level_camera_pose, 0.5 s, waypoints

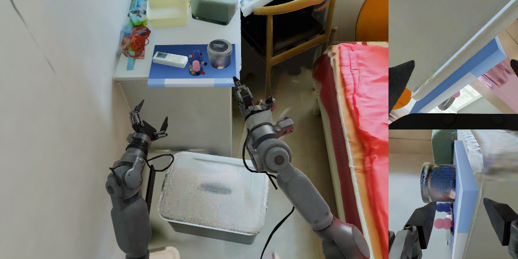R 54 848 753, -29 5 95, 10 99 -3, 56. L -221 907 723, 25 6 97, -65 -73 21, 101. Camera 1635, -8 82 57, 100 10 0
R514712438471505595510599497056 L445727431525506597435427521101

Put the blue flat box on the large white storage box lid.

R493715447469500595499600499045 L447738404523495597433427512101
